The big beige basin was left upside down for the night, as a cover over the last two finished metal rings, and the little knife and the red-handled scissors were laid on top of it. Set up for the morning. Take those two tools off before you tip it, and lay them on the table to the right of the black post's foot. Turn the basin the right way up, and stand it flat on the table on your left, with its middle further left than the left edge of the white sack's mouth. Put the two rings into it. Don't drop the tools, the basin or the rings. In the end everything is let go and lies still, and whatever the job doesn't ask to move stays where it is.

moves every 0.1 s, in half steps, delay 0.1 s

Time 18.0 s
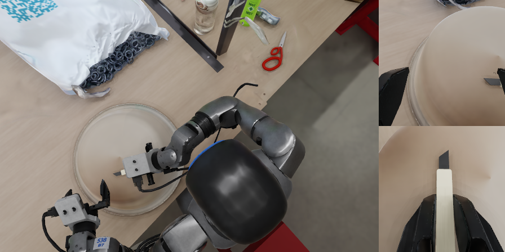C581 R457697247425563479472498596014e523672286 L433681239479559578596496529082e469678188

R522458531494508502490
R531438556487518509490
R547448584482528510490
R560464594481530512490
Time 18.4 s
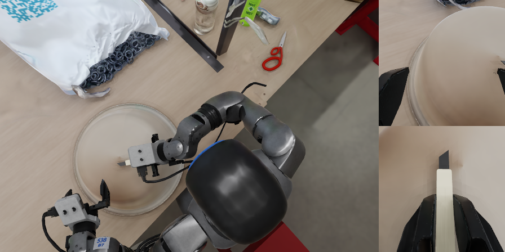C581 R462693255424563484480500598014e528672289 L433681239479559578596496529082e469678188

R570486603484532512490
R573492601487532512490
R578498594491532511490
R578502594494534511490
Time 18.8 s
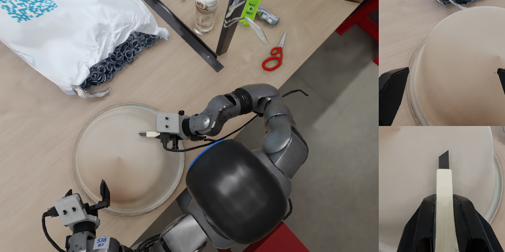C581 R479695277421561497504510599014e553673293 L433681239479559578596496529082e469678188

R584508586497534508490
R589510585498534507490
R593512578502534506490e608466444
R595514576504536504490e594462438
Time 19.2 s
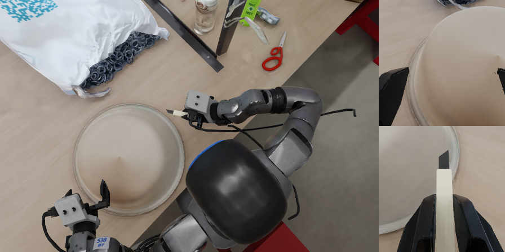C581 R496701289423563509524514596014e573669288 L433681239479559578596496529082e469678188

R598514574508536503490
R603516577510534502490
R608518573510534499490
R610516573511534498490
